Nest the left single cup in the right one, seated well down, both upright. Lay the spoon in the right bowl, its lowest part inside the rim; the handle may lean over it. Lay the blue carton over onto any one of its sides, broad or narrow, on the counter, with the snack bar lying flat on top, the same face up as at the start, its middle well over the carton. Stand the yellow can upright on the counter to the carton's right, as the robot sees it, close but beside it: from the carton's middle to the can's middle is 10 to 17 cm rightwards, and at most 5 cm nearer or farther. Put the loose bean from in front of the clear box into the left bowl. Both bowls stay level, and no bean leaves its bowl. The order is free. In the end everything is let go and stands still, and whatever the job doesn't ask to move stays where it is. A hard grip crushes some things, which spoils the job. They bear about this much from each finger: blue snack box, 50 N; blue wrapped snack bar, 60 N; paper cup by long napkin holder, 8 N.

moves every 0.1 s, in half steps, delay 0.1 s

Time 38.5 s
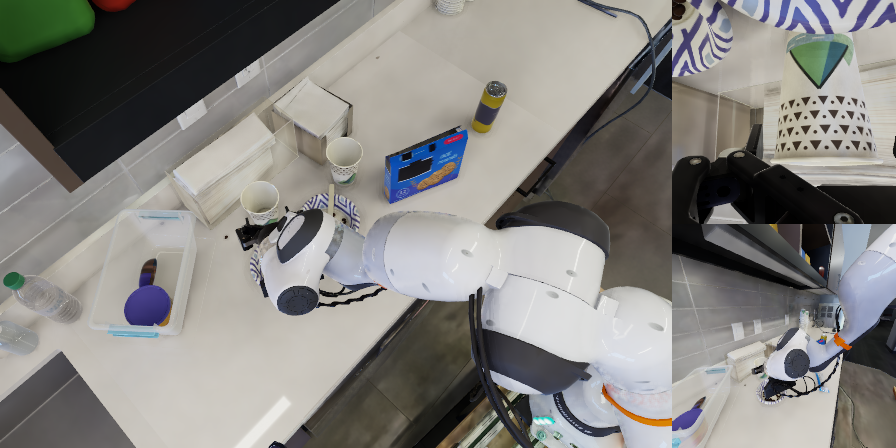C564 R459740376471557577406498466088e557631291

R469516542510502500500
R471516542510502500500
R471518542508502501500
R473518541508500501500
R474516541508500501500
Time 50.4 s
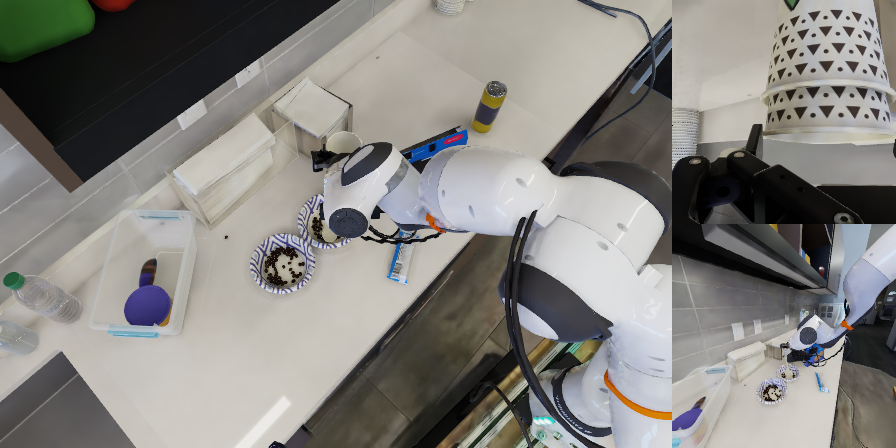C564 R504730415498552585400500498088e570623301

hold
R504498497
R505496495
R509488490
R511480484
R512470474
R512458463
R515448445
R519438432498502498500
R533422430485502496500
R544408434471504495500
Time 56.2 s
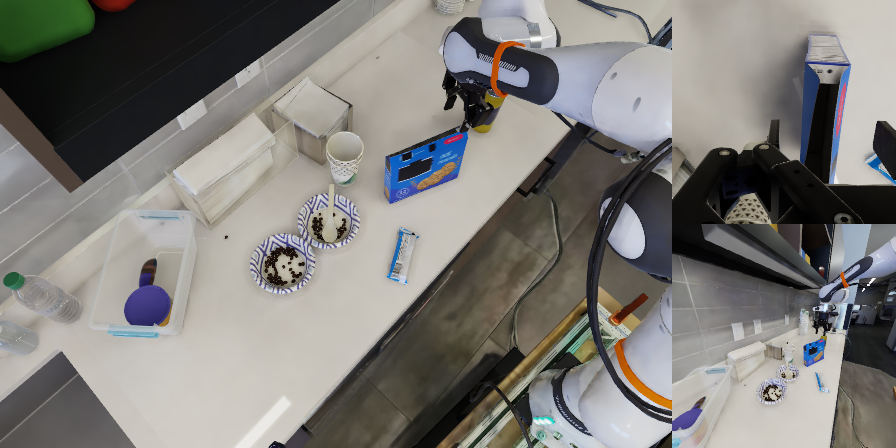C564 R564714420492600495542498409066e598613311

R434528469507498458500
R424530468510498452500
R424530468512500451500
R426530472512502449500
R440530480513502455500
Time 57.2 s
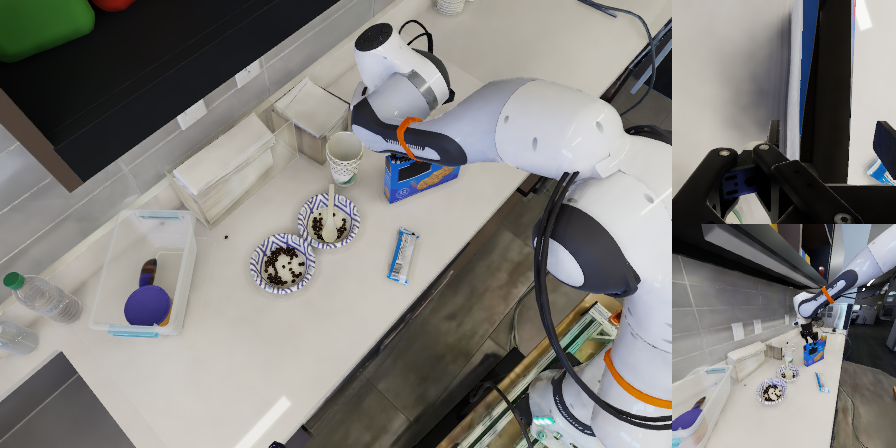C564 R544728408534594500542484411066e581621313

R521532515509502494500
R517528515510502496500
R514522512510502498500
R512518508510502498500
R509510507510500498500
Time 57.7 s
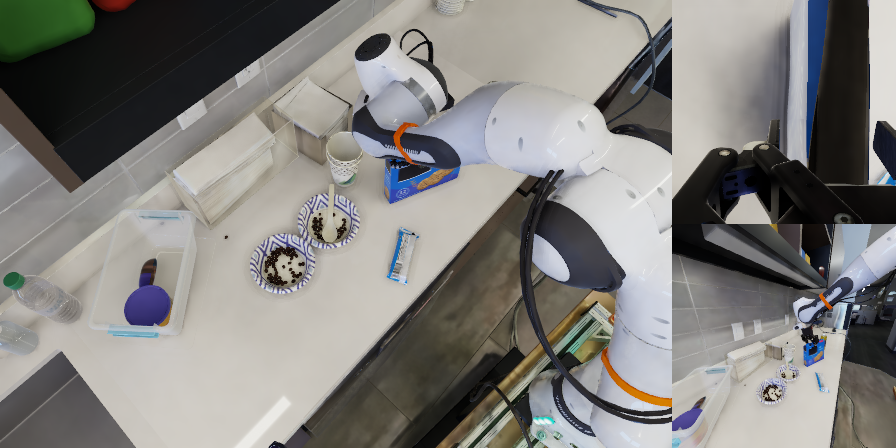C564 R546733409536593499541483410066e580623314

R507504505510500498500
R505502505510500498460
R505502505510500498460
R505502505510500498460
R504500501508500499460
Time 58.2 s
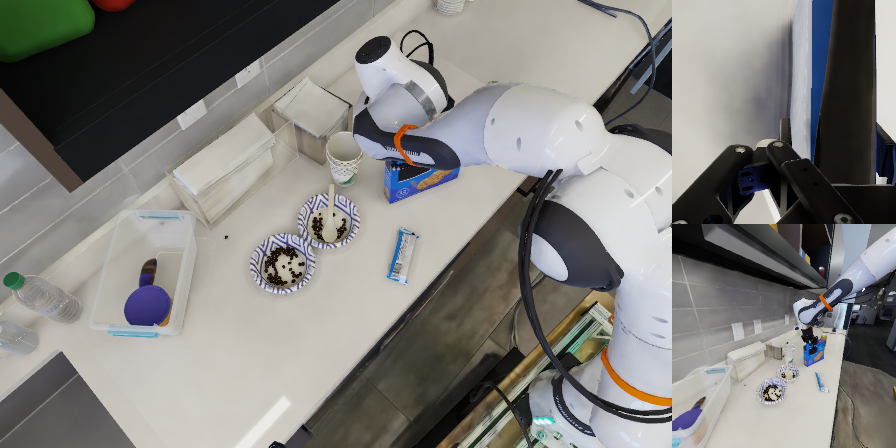C564 R546734410536593501541485410042e580623315

R504498497504500499460
R503496495502500502467
R503496495502500502471
R501496496500500502471
R502496498500500500471
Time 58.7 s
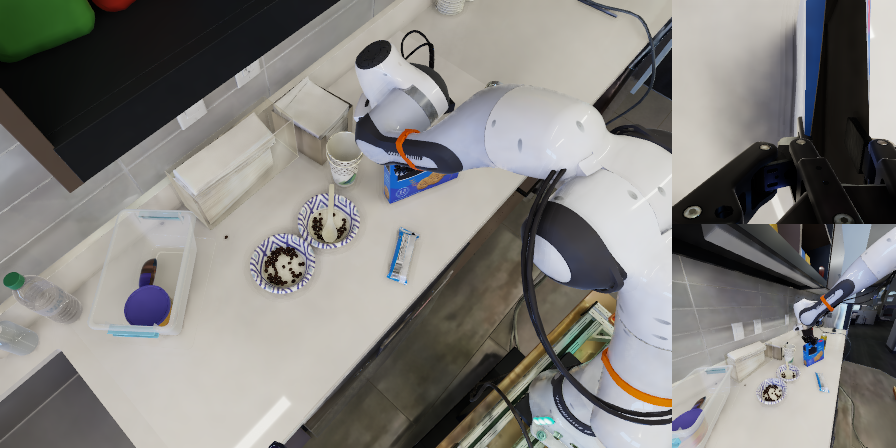C564 R547734410536593503541487410030e580623314

R502496498
R502496498
hold
hold
hold
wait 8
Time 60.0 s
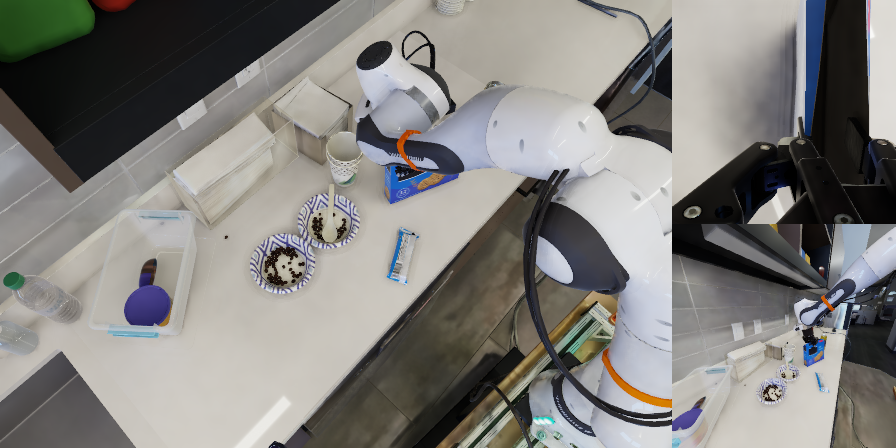C564 R547734410536593503541487410030e580622313

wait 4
R498496502
R498490502
R505474505497506509490
R510456510495512517490
R521440517490524534490
R530430521486534547490
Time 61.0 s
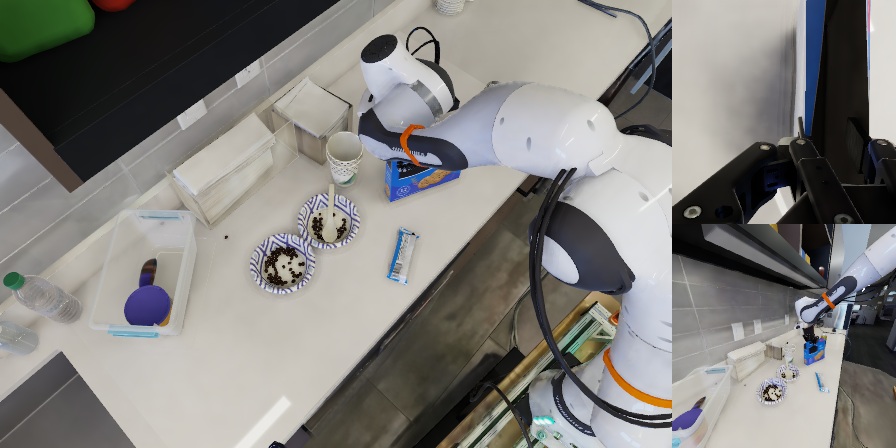C564 R548730410531595500537488408030e584620313

R539430526485540557490
R542436529486542563490
R537446528491542564490
R536458522495542566490
R534468519499544565490
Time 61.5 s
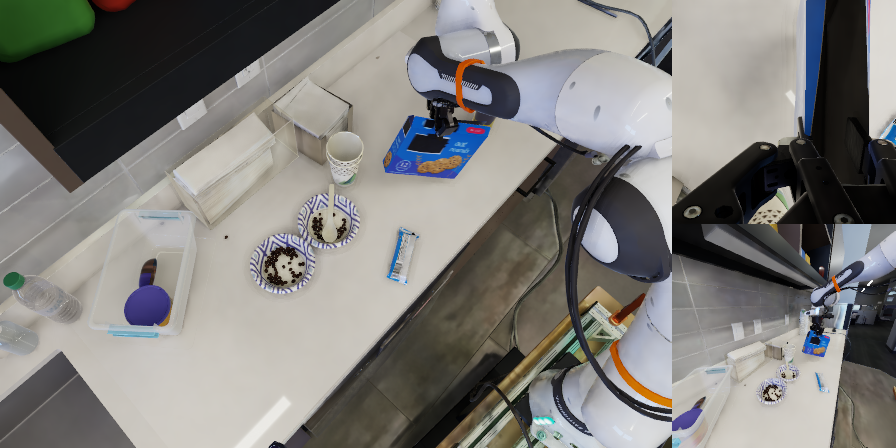C564 R557718416493599488515489402030e595615313

R532476523505546564490
R535482525509548565490
R537488526513548565490
R541496527519550562490
R545500527520550559490
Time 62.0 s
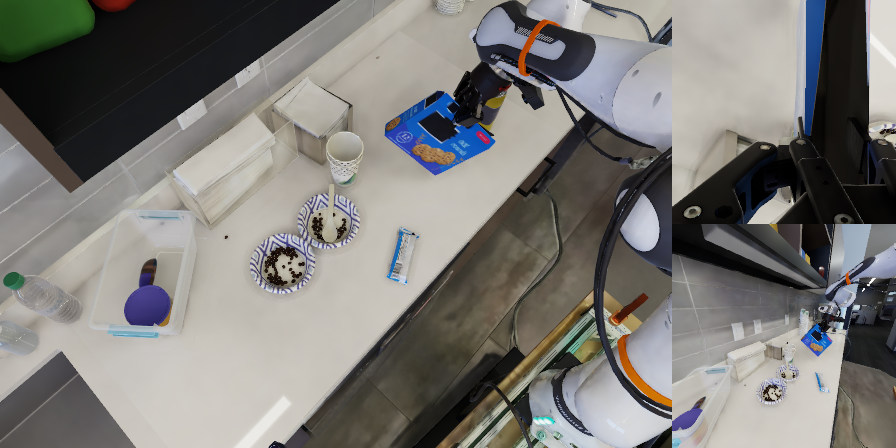C564 R563714420451587498489492401030e605612310

R547508526524552559490
R549512526526552556490
R553520527529552552490
R555526527531552550490
R553528525530548544490
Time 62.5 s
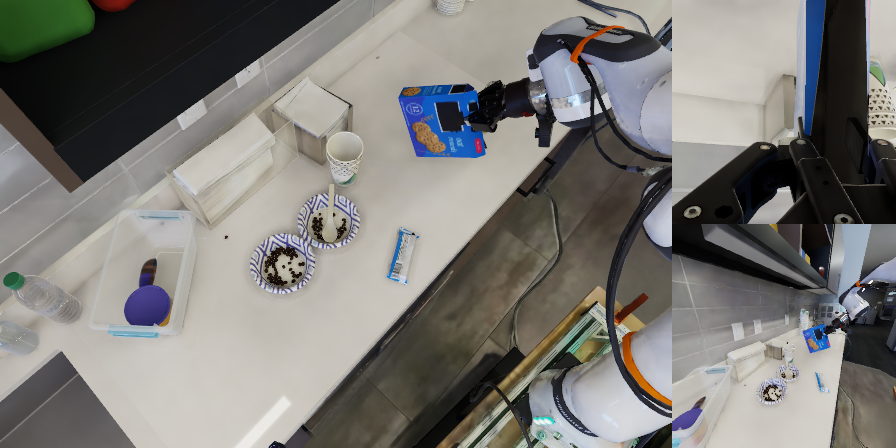C564 R570716425425560529462496408030e610610308

R551530524529546538490
R544530523526540532490
R539530524523534529490
R533534525520526521490
R529538526517520515490
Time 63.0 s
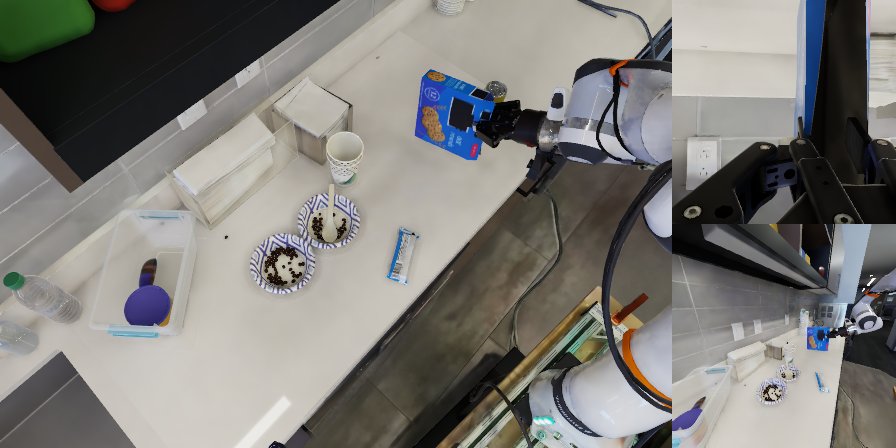C564 R576720428425537555441499419030e611611311

R520546525514514508490
R514552524509508503490
R510556523506506501490
R510554523506504499490
R510546523504504499490
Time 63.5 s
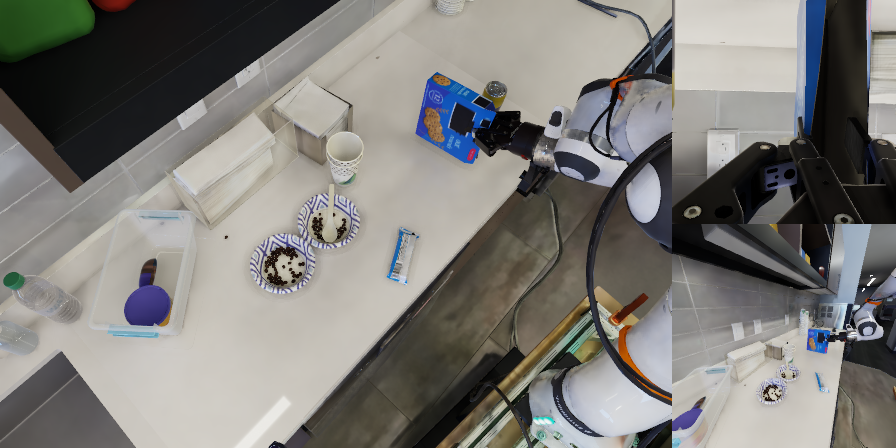C564 R577728429426532560437501422030e609614317

R510540525
R510534525
R510530523
R510526521
R510522521
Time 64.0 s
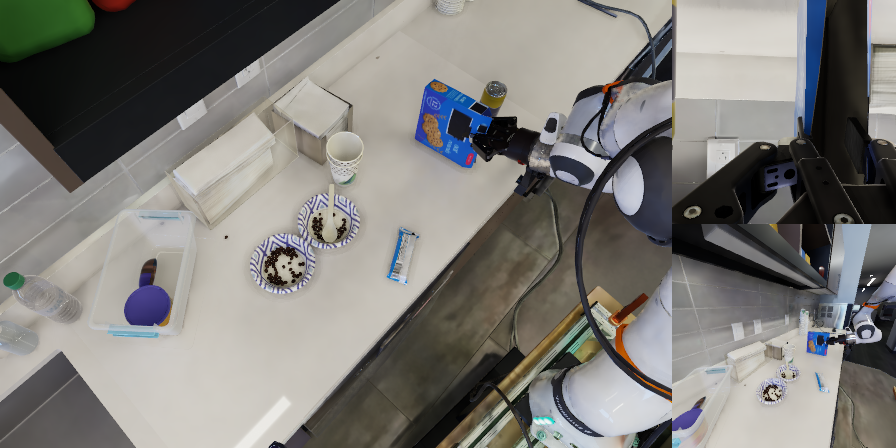C564 R577732429426532559437501422030e608616320

R510518521e490516522
R512514520e491514520
R511514518
R511514518
R511514518
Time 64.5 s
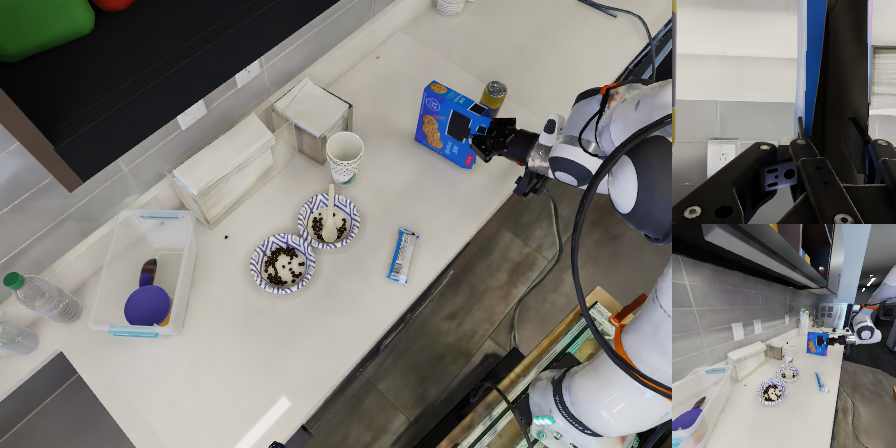C564 R578733430426531560437501422030e608617321

R509512517
R506510511
R505508505
R502508502
R502506498
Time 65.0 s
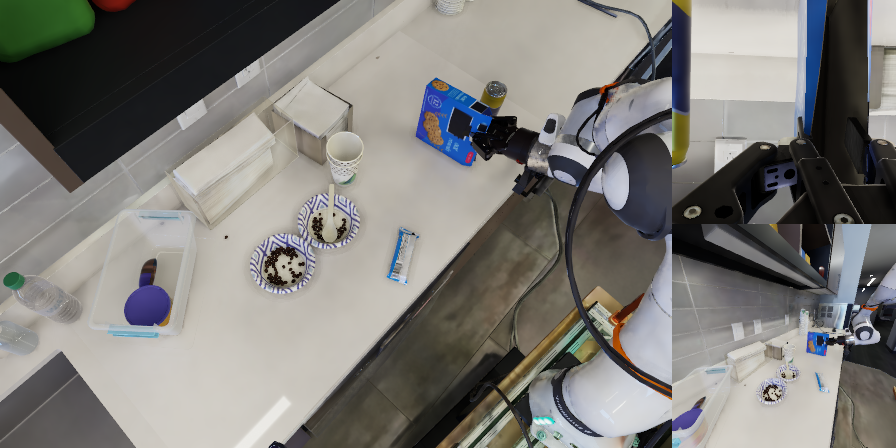C564 R579734432427531561436502423030e607618323

R501504496
R501504496
R499504496
R499504496
R499504496
R499504496
R499502496
R499502496
R499502496
R499502496
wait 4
R500502498500500500540
R500500498500500500540
R500500498500500500540
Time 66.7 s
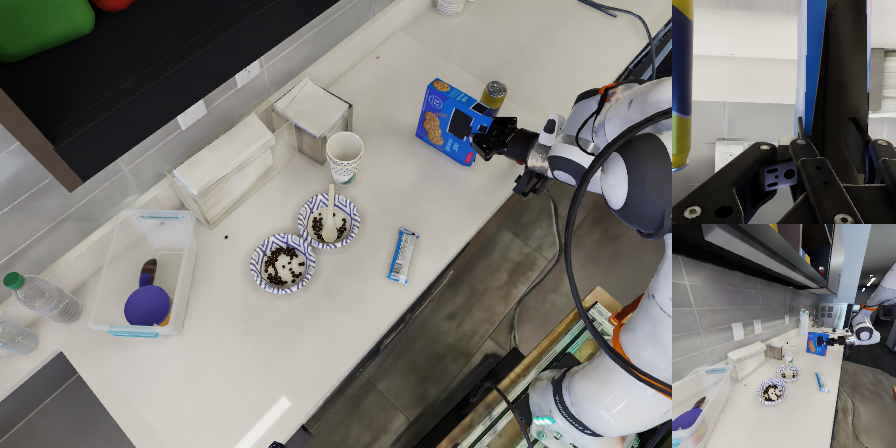C564 R579734432427531561436502423039e607618323

R500498500502500500531
R506494499500500500522
R511492496500502502513
R524484486
R536474476497502505500
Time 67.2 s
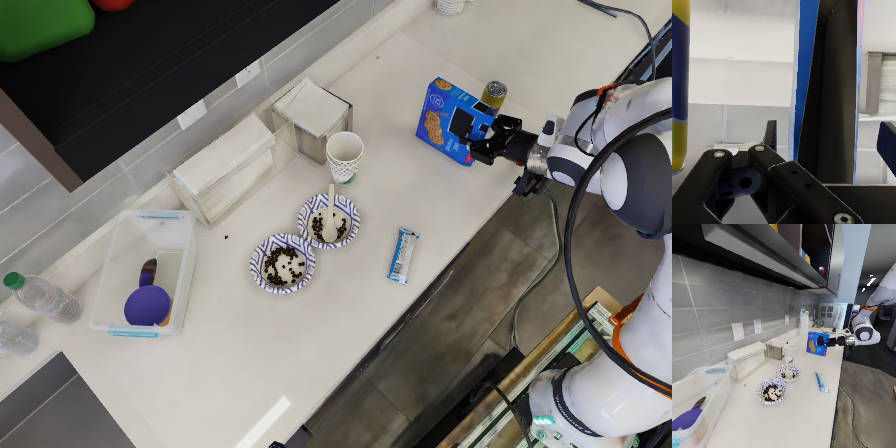C564 R579735431427532561436502423070e607618322

R554458460
R566442446
R568422432491500497500
R562408423486500492500
R540396412474500478500
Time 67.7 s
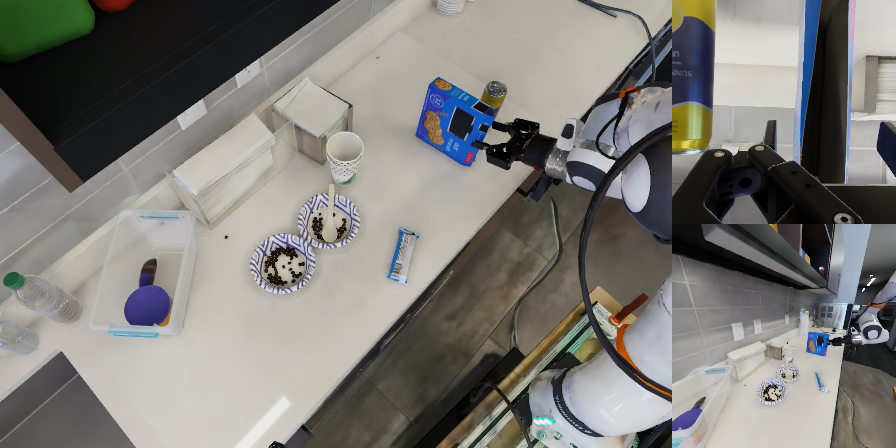C564 R590731424429537560436502424070e612613313

R518388404466500465500
R491396390458502456500
R472408385458502454500
R472432409470504467500
R466460406470508467500
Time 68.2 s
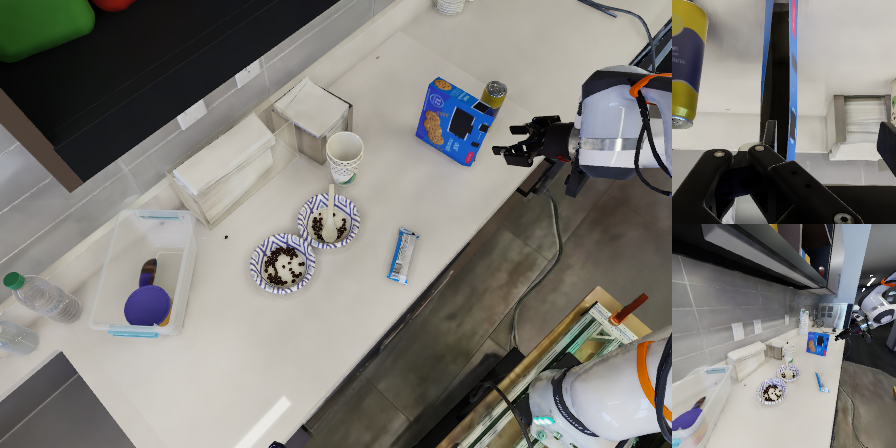C564 R589716408443568546437500423070e619604287

R467486400465512461500
R458508394456520455500
R451514391453530451500e459502412
R450522395451542450500e443504425
R452528397449554450500e431506443
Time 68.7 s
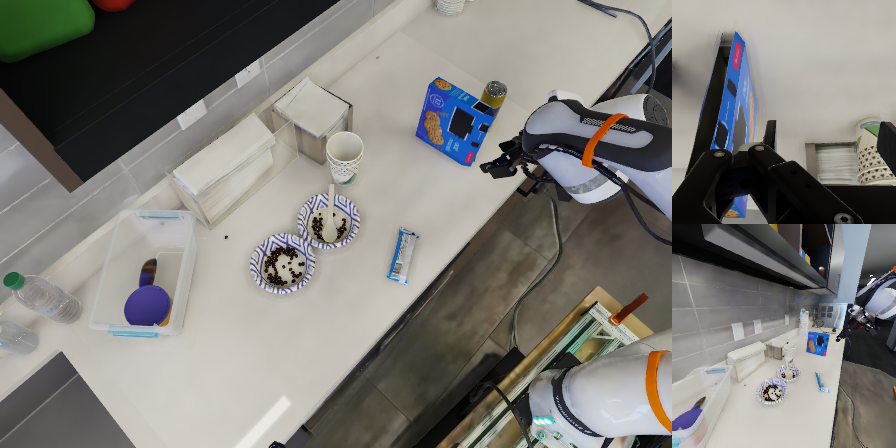C564 R580716393463587533432498427070e618603273

R452538397443562451500e430506467
R452544399439568452500e433504497
R451548405440572457500e439502525
R445546416443576461500e450502553
R433552428453578474500
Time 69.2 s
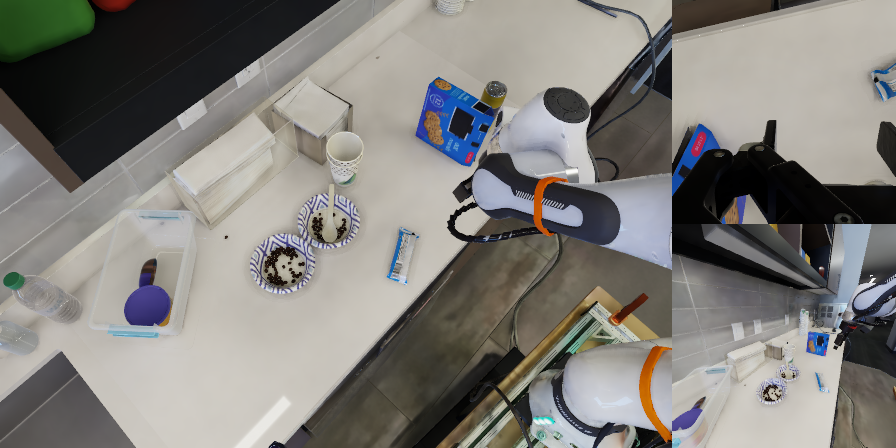C564 R569723374492599510412498452070e610604270

R423558438465578484500
R414566446474580492500
R406570447481582495500
R398564461487580496500
R390558476493578497500
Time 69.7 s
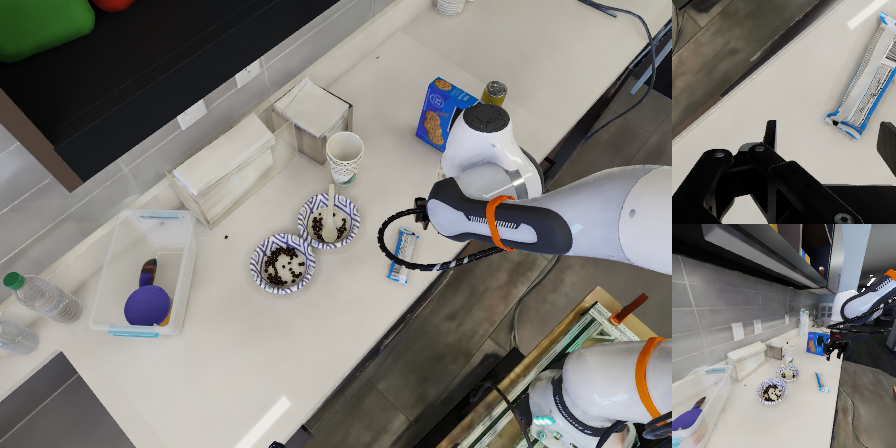C564 R552734361498600496400498498070e605604278

R408544493496564499500
R426534505496550499500
R456520514496532499500
R476512516496520499500
R489506516498512498500
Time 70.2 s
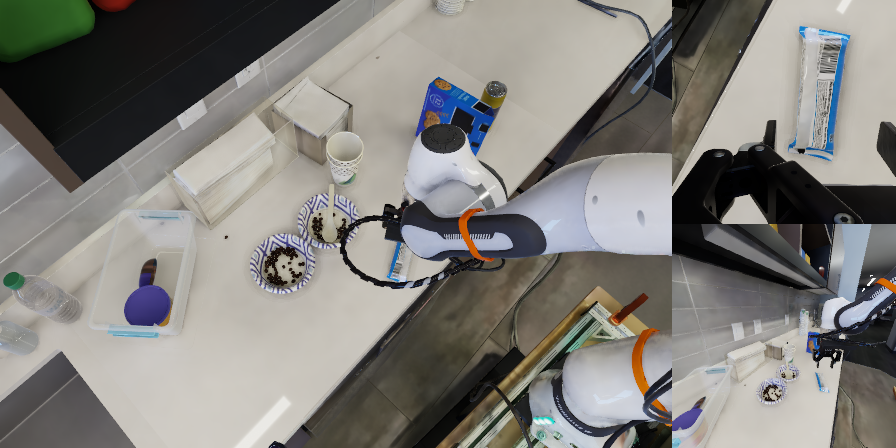C564 R540740358498600496403499524070e602605287

R494504515498510498500
R498502513500508498500
R498502513500506498500
R500502510
R499502506
